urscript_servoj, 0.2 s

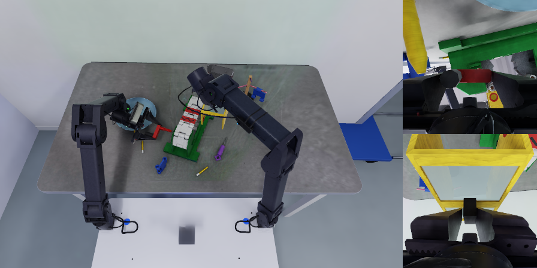R joints 39 108 108 -63 41 44, 412 -121 272, 67 -24 -70, 29 96 -5, 16. L joints -2 133 94 -79 65 136, 361 137 81, -23 -90 -38, 92 -32 23, 64. Camera -166 -34 928, 52 -2 -85, -1 -100 2
servoj([0.6808, 1.8824, 1.8868, -1.0978, 0.7197, 0.7659]) # right
rq_move(209) # right
servoj([-0.0302, 2.3130, 1.6489, -1.3855, 1.1335, 2.3811]) # left
rq_move(70) # left

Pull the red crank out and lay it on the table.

servoj([0.6144, 1.7919, 1.7798, -0.9959, 0.6355, 0.6650]) # right
rq_move(254) # right
rq_move(97) # left
